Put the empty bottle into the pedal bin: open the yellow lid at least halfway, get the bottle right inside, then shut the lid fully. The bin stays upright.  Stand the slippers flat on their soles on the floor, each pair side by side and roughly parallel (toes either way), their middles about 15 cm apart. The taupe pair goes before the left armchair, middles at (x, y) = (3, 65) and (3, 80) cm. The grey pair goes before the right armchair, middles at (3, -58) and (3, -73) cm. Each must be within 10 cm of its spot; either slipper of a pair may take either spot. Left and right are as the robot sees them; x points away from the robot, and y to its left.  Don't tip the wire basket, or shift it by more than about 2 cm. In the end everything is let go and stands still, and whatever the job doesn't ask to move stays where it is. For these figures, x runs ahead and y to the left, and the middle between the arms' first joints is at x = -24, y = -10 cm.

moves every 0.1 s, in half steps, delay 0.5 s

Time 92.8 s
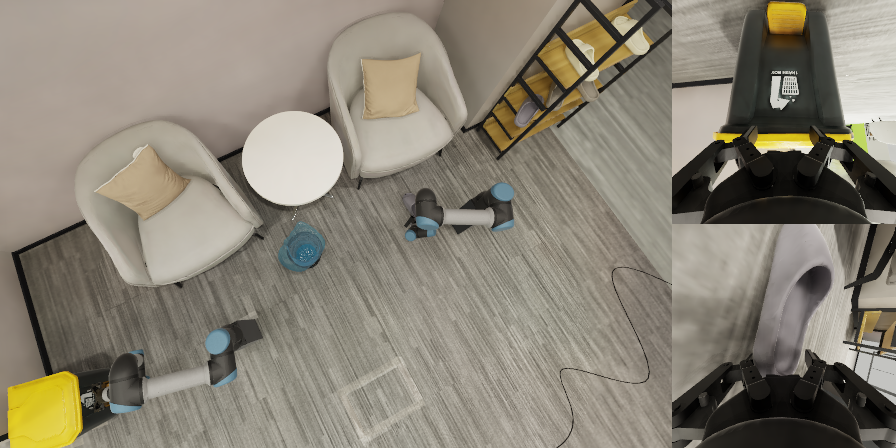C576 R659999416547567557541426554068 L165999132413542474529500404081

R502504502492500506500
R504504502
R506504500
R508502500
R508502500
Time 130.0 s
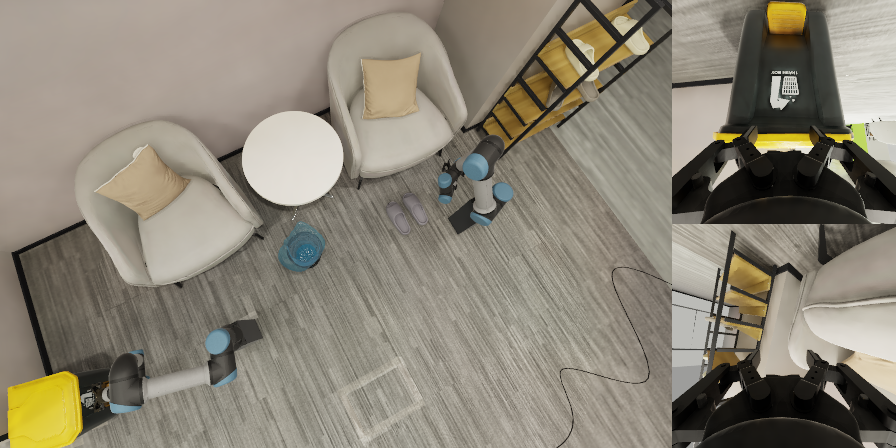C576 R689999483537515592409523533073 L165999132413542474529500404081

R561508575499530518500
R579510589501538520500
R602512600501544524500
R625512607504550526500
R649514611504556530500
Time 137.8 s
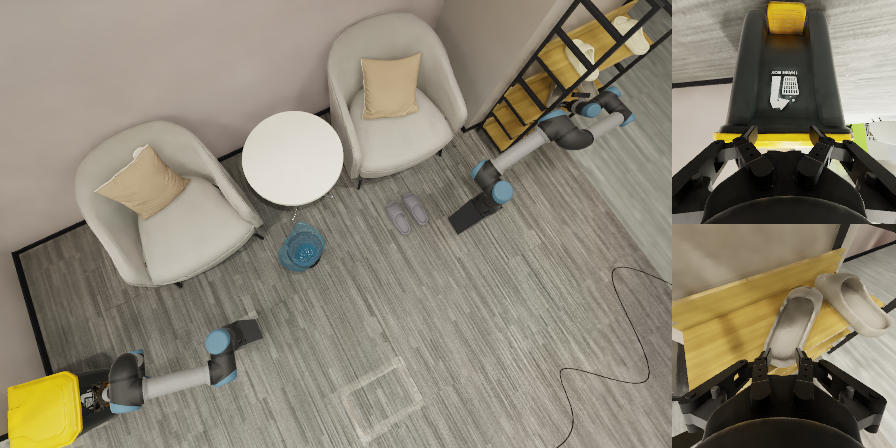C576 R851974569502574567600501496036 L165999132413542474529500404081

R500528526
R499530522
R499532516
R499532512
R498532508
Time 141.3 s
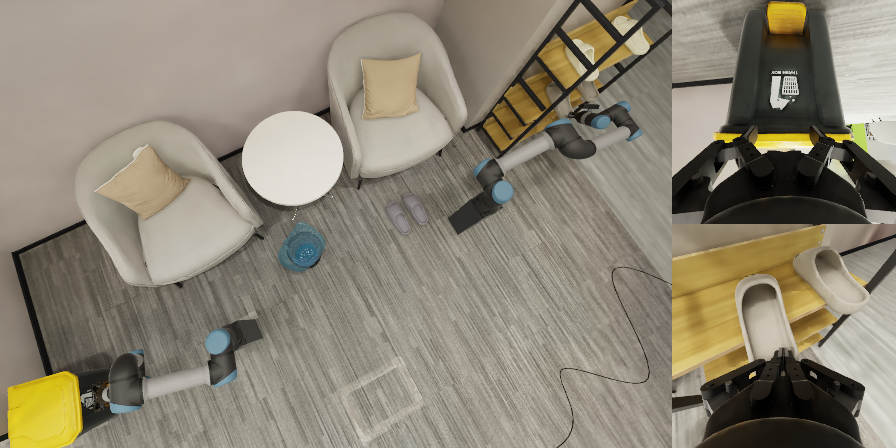C576 R872986558502574567600501496004 L165999132413542474529500404081

R501460490500500498537
R501460488502500498533
R501460488502500498540
R501460488502500498533
R502466492500500498527
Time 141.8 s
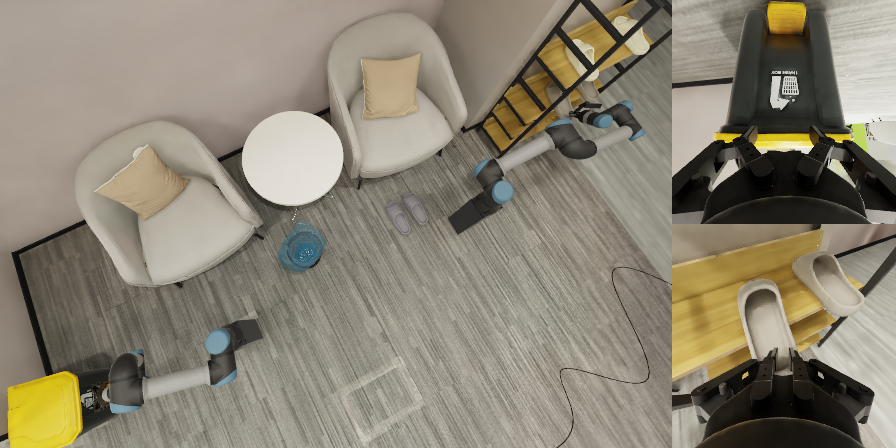C576 R872982558502575567600501496020 L165999132413542474529500404081

R500472494500500498517
R500478498500500498511
R500482498
R502484500
R502484500
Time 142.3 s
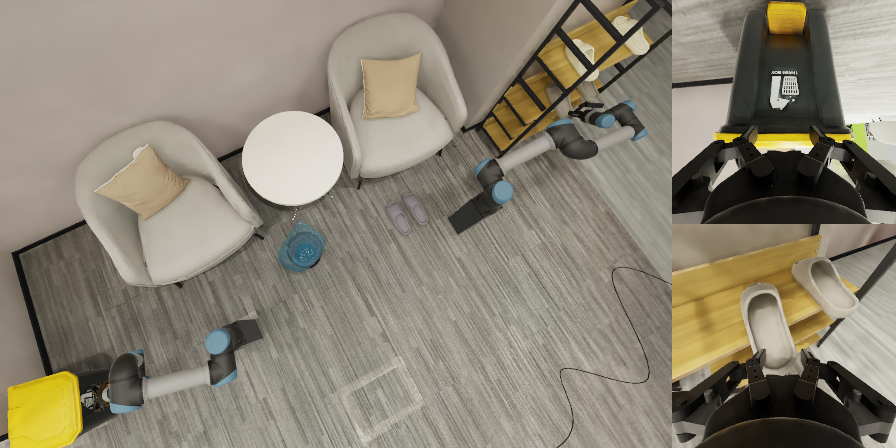C576 R872979556502574567600501496058 L165999132413542474529500404081

R502486500
R502490500
R500492500
hold
hold
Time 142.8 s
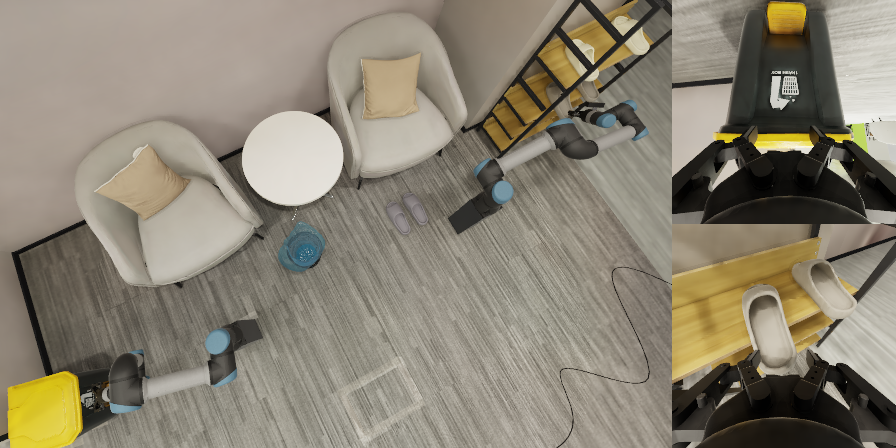C576 R872977555502575567600501496072 L165999132413542474529500404081

hold
R500504500
R500506500
R500506500
R500506500
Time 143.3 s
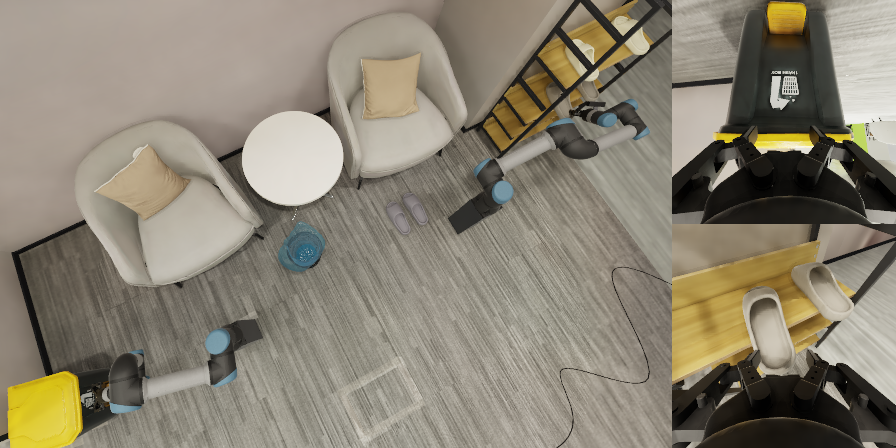C576 R872975555503574567600500496072 L165999132413542474529500404081

R500506500
R500504500
R500504500
R502504500502498498500
R508500498503494488500
R518496495506490472500
R527486490509484455500
R535474486510478437500
R539462480511474423500
R537454474511472413500
R530448470508472407500
R522446467506476407500
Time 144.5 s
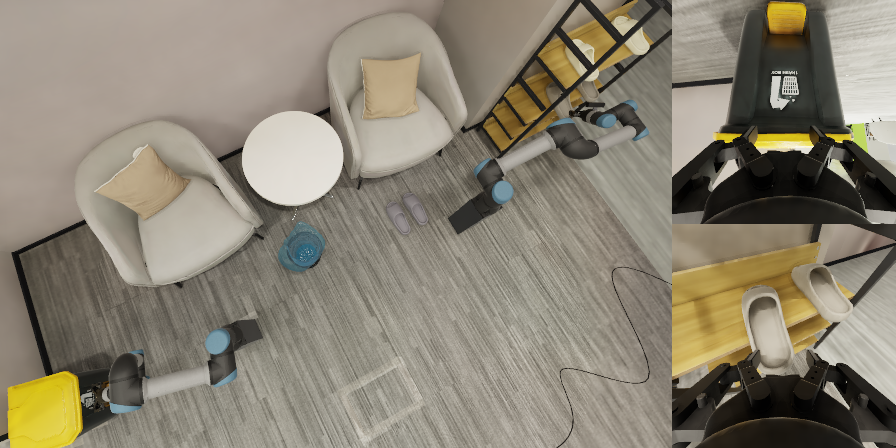C576 R873976555505573568600495498072 L165999132413542474529500404081

R512446465505478414500
R506452468504482426500
R500460474503488444500
R499470482502492462500
R499476490501496478500
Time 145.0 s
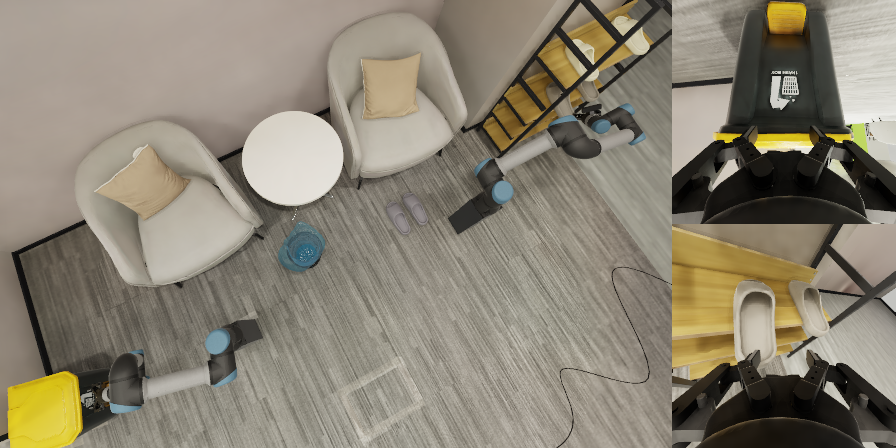C576 R878972552522564574590458510072 L165999132413542474529500404081

R500482494499498488500
R500486498500500494500
R502488498
R502488500
R500490500
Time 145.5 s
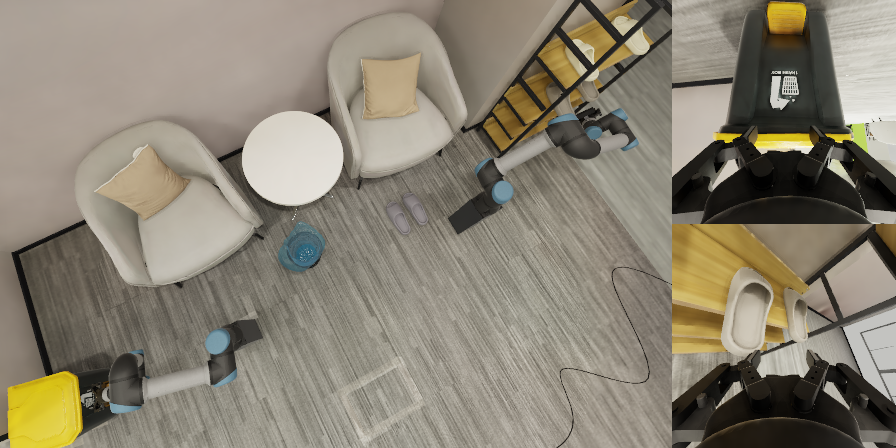C576 R879967548536552577569429516072 L165999132413542474529500404081

R500492500
R500494500
hold
hold
hold
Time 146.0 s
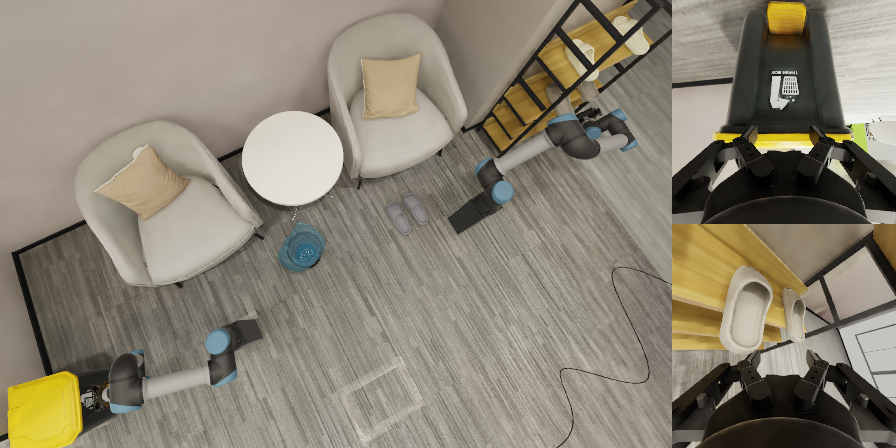C576 R879966547537551577566427516072 L165999132413542474529500404081

hold
R496508500500498496500
R488524499497496488500
R474546496495490476500
R453568491492486460500
R435586486489482449500
R415596479488480439500
R400596474486480435500
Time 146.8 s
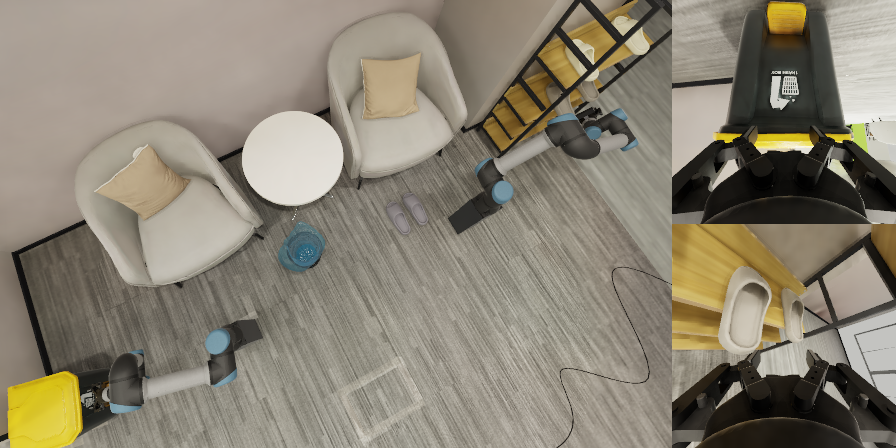C576 R879965547538551577566426516072 L165999132413542474529500404081

R394588470486480437500
R400574470489484445500
R418554475491488456500
R443536483494492470500
R465520490497496482500
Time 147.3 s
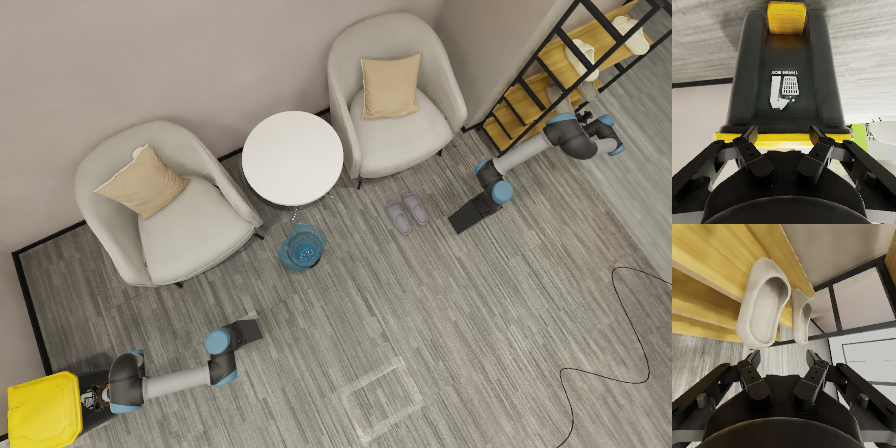C576 R872975546542546578548416524072 L165999132413542474529500404081

R482510495497498490500
R490506497
R496502498
R496502500
hold
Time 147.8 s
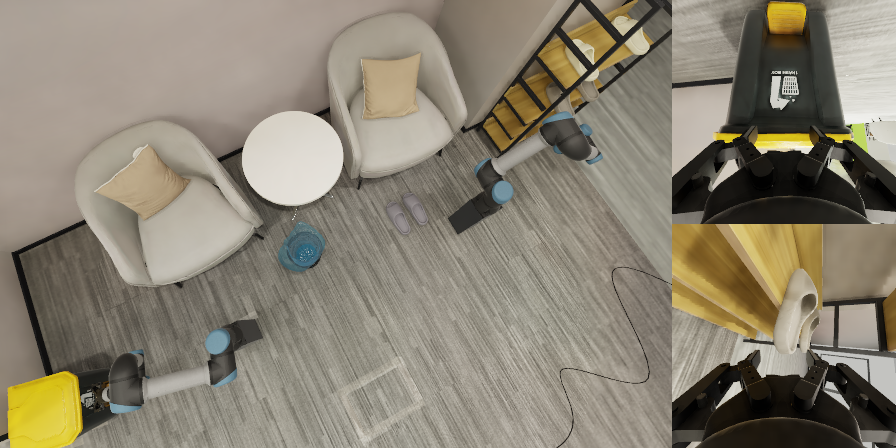C576 R859986542547538579522408531072 L165999132413542474529500404081

hold
hold
hold
hold
hold
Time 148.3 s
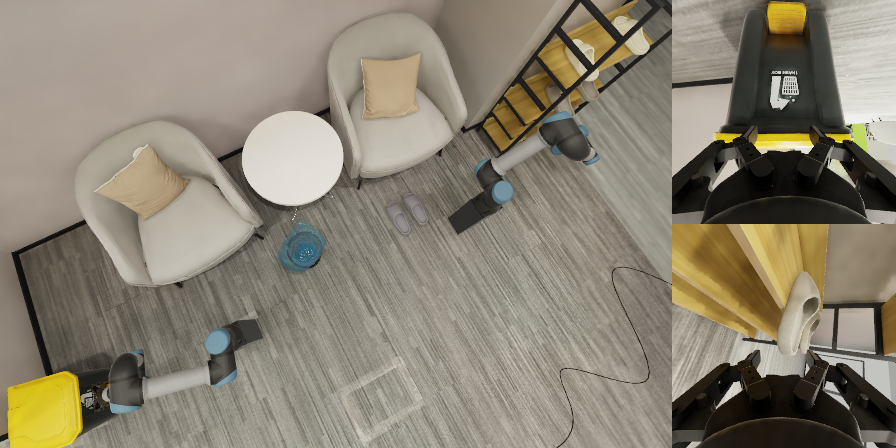C576 R858986541548537579519407532072 L165999132413542474529500404081

R504504508512500493500
R509510517523500487500
R512516525533502480500
R512522529541502478500
R512526531545502475500
R512526533546502473500
R512524535537502478500
R514522537529502484500
R514518533519500489500
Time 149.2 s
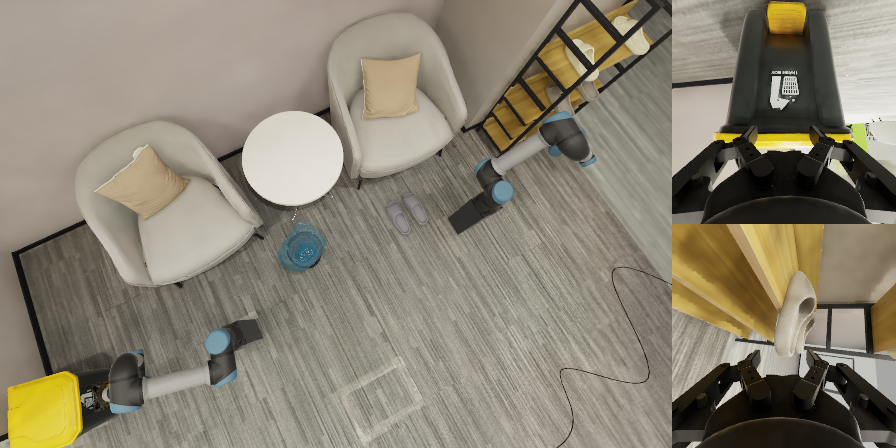C576 R859987543550529582514404525072 L165999132413542474529500404081

R516516533512500495500
R518514533506500498500
R518512529
R518510529
R518510529
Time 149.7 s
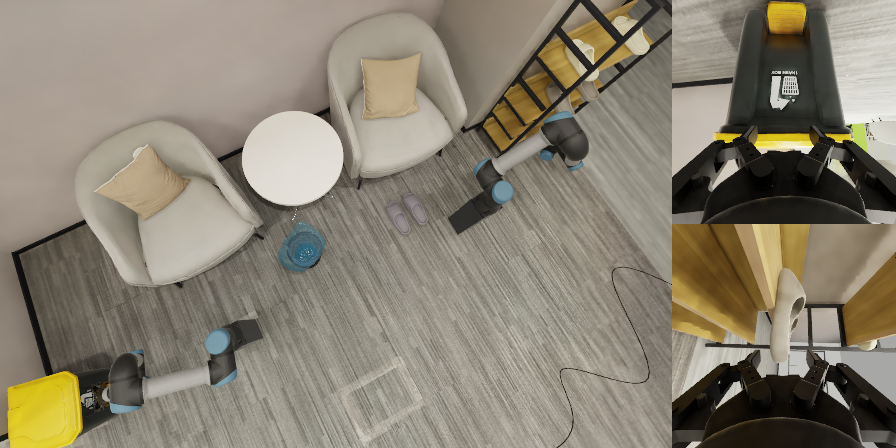C576 R861989548553504584502400504072 L165999132413542474529500404081

R518510527
R515510523
R511510515500500502460
R507510510500500502460
R504510504500500502460
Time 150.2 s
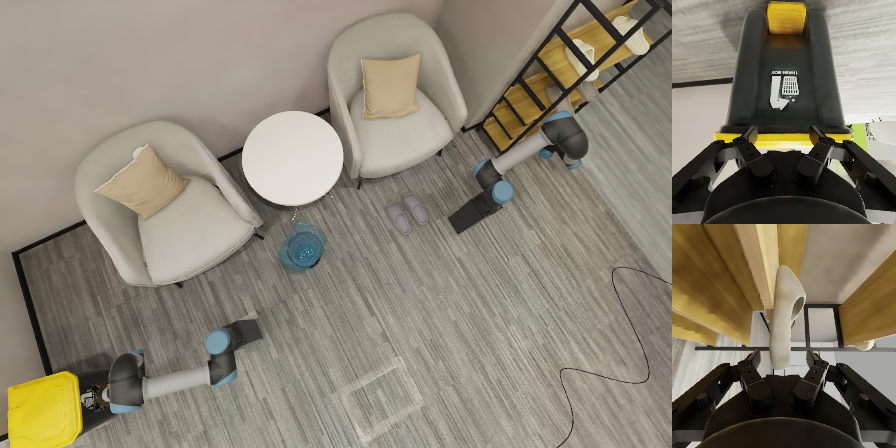C576 R864990553553500585500400500072 L165999132413542474529500404081

R502510502
R500510500500500502460
R500510500500500502460
R500508500500500500464
R500504500500500500467
